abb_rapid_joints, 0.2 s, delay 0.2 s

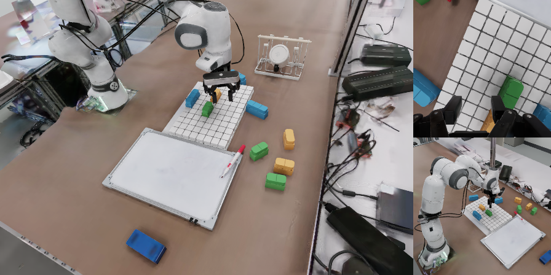R joints -15 18 23 -121 -11 139 81, 574 72 90, 1 0 -100, -90 -43 -1, 47. Camera 879 -602 722, -34 56 -76, 91 41 -11
MoveAbsJ [-15.3,18.1,22.8,-121.4,-11.4,138.5,80.6], vmax, fine, tool0;
g_MoveTo 47.4;

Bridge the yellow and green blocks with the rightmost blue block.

MoveAbsJ [-11.5,36.9,25.6,-92.3,-19.2,124.8,50.4], vmax, fine, tool0;
